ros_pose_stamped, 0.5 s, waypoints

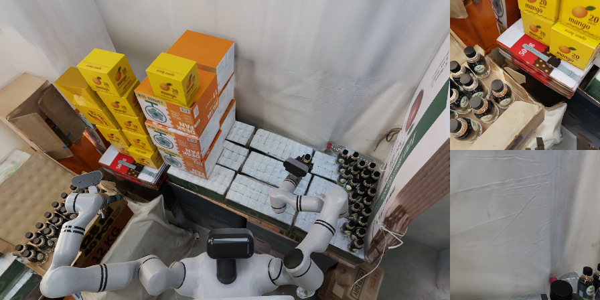R 488 -379 207, 76 -55 -34, -59 -81 0, 35. L 299 456 267, 41 12 -90, 26 -96 -1, 46. Camera -141 -12 1303, 54 1 -84, -3 -100 -2
right_pose: {position: {x: 0.4881, y: -0.3790, z: 0.2073}, orientation: {x: 0.778, y: -0.253, z: 0.547, w: 0.178}}
right_gripper: {position: 0.0345}
left_pose: {position: {x: 0.2986, y: 0.4562, z: 0.2668}, orientation: {x: -0.967, y: -0.129, z: -0.217, w: 0.032}}
left_gripper: {position: 0.0460}

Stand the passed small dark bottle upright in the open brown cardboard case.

right_pose: {position: {x: 0.5010, y: -0.2620, z: 0.2072}, orientation: {x: 0.815, y: -0.027, z: 0.578, w: 0.019}}
right_gripper: {position: 0.0000}
left_pose: {position: {x: 0.3073, y: 0.3542, z: 0.2702}, orientation: {x: -0.969, y: 0.100, z: -0.224, w: -0.024}}
left_gripper: {position: 0.0464}
